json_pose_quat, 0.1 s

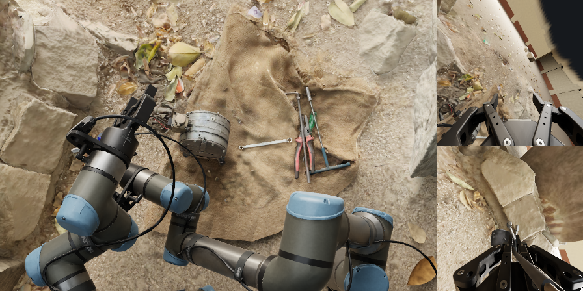R 522 348 210, 51 71 -48, 58 12 80, 11. L 601 137 538, 77 -51 -39, 0 -61 79, 80. Camera 352 33 1439, 11 -3 -99, -25 -97 0
{"right": {"position": [0.522, 0.348, 0.210], "rotation": [0.053, 0.427, 0.746, 0.508], "gripper": 0.011}, "left": {"position": [0.601, 0.137, 0.538], "rotation": [0.399, 0.814, 0.184, 0.380], "gripper": 0.080}}

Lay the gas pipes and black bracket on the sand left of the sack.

{"right": {"position": [0.499, 0.386, 0.144], "rotation": [0.053, 0.428, 0.745, 0.508], "gripper": 0.000}}
